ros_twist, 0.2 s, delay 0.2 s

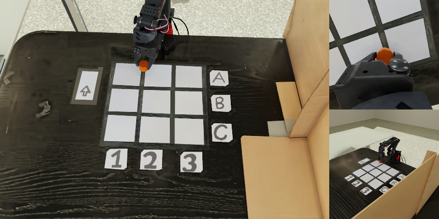R 130 -33 53, 18 -2 -98, -24 -97 -2, 29. Camera 744 71 795, -53 -3 -85, -10 99 3

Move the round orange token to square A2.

twist: {linear: {x: -0.013, y: 0.049, z: -0.032}, angular: {x: 0.00, y: 0.08, z: 0.45}}
gripper: {position: 0.017}
